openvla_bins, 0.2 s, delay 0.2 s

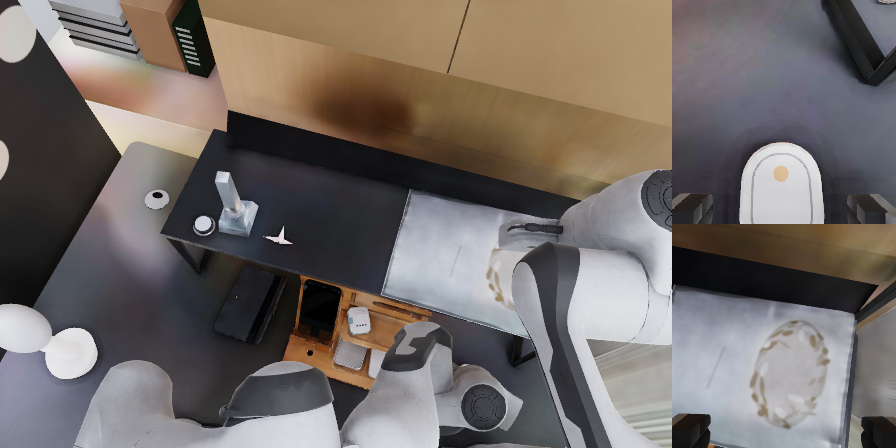R 334 37 763, 1 21 98, 100 9 -3, 78. L 276 329 1060, 16 15 98, 84 49 -22, 69. Camera 1133, 1 -43 -90

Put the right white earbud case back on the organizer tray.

128 128 128 128 128 128 255 128 128 128 128 128 128 226
